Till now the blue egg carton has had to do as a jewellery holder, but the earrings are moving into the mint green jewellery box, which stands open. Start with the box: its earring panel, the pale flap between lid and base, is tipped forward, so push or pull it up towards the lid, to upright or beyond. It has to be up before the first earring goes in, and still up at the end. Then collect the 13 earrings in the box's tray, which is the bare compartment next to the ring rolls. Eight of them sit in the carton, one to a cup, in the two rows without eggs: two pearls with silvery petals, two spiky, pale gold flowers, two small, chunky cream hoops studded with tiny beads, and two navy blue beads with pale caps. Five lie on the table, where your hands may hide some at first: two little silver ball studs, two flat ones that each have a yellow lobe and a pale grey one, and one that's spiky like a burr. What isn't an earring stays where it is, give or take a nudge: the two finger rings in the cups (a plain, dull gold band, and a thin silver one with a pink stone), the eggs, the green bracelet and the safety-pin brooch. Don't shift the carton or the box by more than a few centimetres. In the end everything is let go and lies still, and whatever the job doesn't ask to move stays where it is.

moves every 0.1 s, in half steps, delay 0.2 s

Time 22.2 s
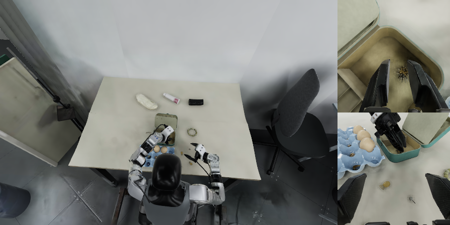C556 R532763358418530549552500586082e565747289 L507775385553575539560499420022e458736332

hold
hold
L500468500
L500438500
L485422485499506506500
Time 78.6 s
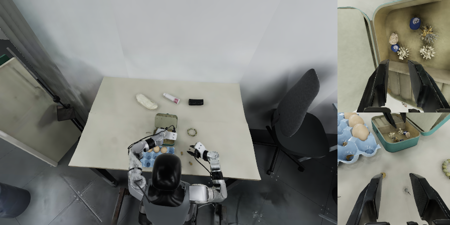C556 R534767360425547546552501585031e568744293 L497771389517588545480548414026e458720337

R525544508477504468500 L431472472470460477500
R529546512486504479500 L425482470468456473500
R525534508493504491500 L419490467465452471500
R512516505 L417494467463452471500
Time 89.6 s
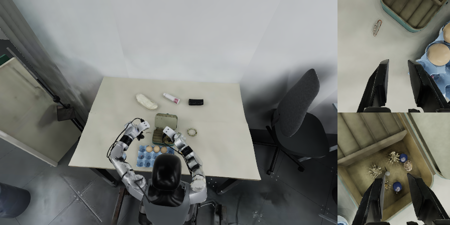C556 R503774386463581546559482579030e538735327 L460759379528594517551500414026e437713329

R509444489
R537440459495484508500
R556452429492466521500
R578474399488452529500
R568478386489442535500
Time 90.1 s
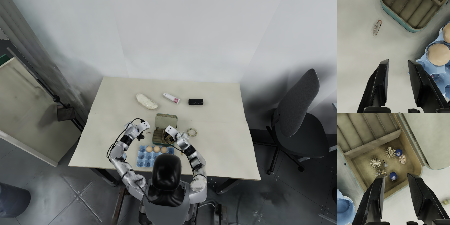C556 R509768382461581543557485581030e545734325 L460759379528594517551500414026e437713329

R561492398493446535500
R557502413497452534500
R532524447500468524500
R522542476503486514500
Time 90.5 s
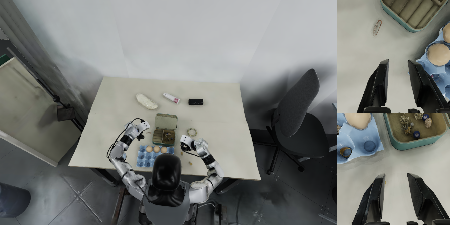C556 R524769363438576521533500594030e565735312 L460759379528594517551500414026e437713329

R506530495505496508500
R508516499
R506500503
R504498504
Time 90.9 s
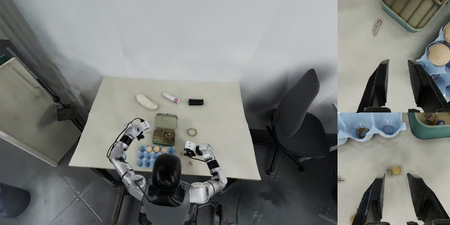C556 R527775357430570514522503598030e568738305 L460759379528594517551500414026e437713329

R506498503
R506498501
R506498501
R506498503
R504498504
R504498504
R504498504
R504498504
R504498504
R504498504
R504498502
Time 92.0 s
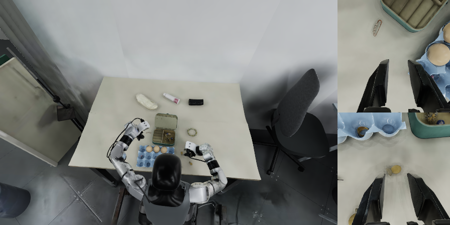C556 R527775357430570514522502598030e568738305 L460759379528594517551500414026e437713329

hold
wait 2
R498502498500502500508
R492506497500502500508
R492506497500500500505
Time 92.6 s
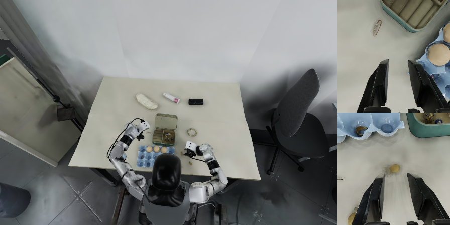C556 R528775358430570515523502597032e568738305 L460759379528594517551500414026e437713329

R488508495
R487510493
R487510493
R488510495
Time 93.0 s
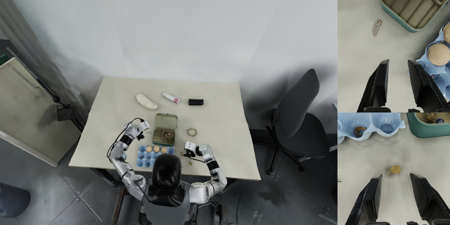C556 R527776357430570516524502597038e568739305 L460759379528594517551500414026e437713329

R486512495
R488510495
R492510495
R494510497
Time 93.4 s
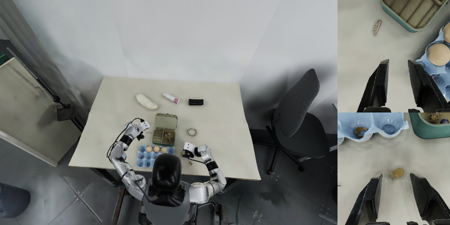C556 R525778357430570516524502597038e567740305 L460759379528594517551500414026e437713329

R494512497
R496514498
R500514498
R500514496
